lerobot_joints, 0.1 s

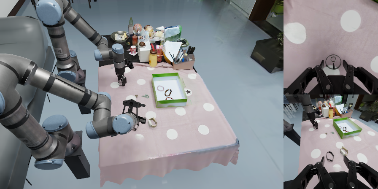R joints -95 -84 -136 -36 130 -70, 401 -291 165, 22 63 -74, 94 -34 0, 71. L joints -89 -94 -140 -36 90 -20, 360 171 11, 0 0 -100, 34 -94 0, 72. Camera 337 -904 996, 12 68 -72, 99 -17 0
{"right_j1.pos": -94.5, "right_j2.pos": -84.2, "right_j3.pos": -136.3, "right_j4.pos": -36.4, "right_j5.pos": 130.1, "right_j6.pos": -70.3, "right_grip.pos": 81, "left_j1.pos": -89.4, "left_j2.pos": -93.9, "left_j3.pos": -140.3, "left_j4.pos": -35.8, "left_j5.pos": 90.0, "left_j6.pos": -19.9, "left_grip.pos": 82}

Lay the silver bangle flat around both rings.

{"right_j1.pos": -94.5, "right_j2.pos": -84.2, "right_j3.pos": -136.3, "right_j4.pos": -36.4, "right_j5.pos": 130.1, "right_j6.pos": -70.3, "right_grip.pos": 81, "left_j1.pos": -89.3, "left_j2.pos": -89.6, "left_j3.pos": -138.6, "left_j4.pos": -41.7, "left_j5.pos": 90.0, "left_j6.pos": -19.8, "left_grip.pos": 81}
